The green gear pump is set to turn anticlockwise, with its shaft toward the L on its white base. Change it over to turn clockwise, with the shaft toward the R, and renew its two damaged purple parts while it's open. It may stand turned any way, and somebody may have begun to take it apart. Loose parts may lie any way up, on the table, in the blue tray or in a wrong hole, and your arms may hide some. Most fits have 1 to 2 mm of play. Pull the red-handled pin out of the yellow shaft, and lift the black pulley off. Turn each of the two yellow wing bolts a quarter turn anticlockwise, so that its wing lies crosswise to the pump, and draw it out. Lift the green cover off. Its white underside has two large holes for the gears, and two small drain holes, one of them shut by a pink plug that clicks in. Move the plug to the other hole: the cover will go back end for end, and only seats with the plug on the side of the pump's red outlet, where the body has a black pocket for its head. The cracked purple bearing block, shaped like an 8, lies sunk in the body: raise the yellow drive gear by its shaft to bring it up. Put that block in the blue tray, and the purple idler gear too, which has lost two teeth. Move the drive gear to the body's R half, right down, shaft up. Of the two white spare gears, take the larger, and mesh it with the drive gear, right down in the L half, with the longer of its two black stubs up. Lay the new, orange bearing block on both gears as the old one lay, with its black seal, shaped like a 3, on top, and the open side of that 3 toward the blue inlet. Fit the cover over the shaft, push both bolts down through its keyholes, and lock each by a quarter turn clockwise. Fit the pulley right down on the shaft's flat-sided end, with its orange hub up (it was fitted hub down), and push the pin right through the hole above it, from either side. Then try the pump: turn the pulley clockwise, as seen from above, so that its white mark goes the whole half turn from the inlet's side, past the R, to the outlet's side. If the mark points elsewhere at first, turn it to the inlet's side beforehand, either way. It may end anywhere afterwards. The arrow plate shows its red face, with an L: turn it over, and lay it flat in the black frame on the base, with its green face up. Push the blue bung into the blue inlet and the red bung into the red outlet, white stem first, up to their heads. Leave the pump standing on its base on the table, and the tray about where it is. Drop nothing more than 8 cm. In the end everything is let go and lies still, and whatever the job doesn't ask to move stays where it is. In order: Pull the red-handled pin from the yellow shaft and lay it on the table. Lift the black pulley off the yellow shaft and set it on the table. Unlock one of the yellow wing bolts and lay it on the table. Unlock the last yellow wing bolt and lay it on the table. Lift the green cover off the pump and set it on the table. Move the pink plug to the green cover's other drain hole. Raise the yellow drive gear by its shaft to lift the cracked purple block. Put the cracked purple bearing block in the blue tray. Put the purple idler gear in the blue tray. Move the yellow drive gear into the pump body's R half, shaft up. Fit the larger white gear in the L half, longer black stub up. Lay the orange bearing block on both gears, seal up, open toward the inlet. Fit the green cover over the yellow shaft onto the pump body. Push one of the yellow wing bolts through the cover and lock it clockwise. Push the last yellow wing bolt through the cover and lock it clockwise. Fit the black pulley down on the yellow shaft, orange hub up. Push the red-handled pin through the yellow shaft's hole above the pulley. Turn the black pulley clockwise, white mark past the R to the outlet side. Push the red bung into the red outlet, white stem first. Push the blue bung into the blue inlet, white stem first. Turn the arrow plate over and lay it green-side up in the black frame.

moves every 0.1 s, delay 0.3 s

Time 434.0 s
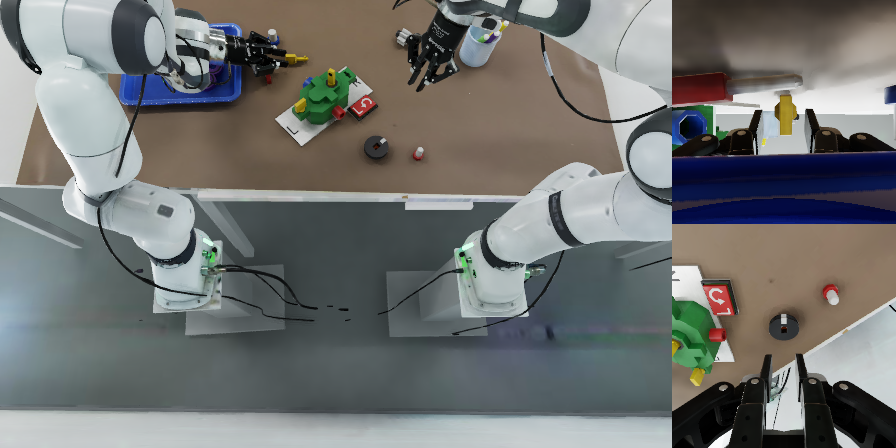C572 R550704401469591471567499425024e619610316 L470744454589542517481500598036e411625366

L501501501
hold
hold
hold
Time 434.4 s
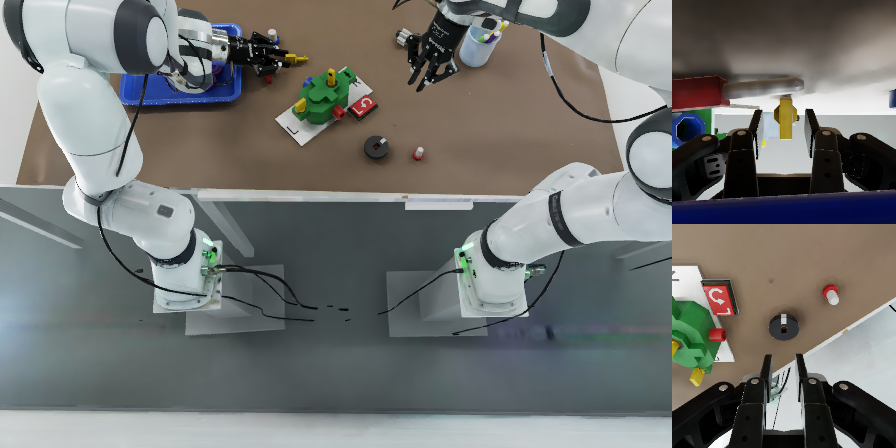C572 R550704401469591471567499425024e619610316 L471744455589542517481500598036e412625366

hold
hold
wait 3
L498500501
hold
